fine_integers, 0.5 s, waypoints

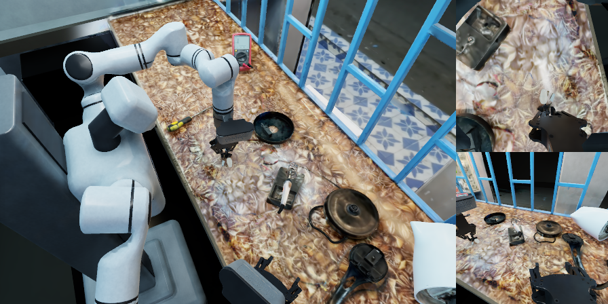R 238 -418 138, 74 30 -60, 39 -92 2, 62. L 304 1 16, 1 0 -100, -97 22 -1, 12. Camera 72 -502 754, 27 54 -80, 90 -44 0
23824,-41788,13840,-26132,-5507,-13208,6200,30405,85,1615,-19542,24564,-101,1182

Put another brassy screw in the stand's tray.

23824,-41788,13840,-26132,-5507,-13208,6200,30390,-11,1424,-19561,24594,-159,0
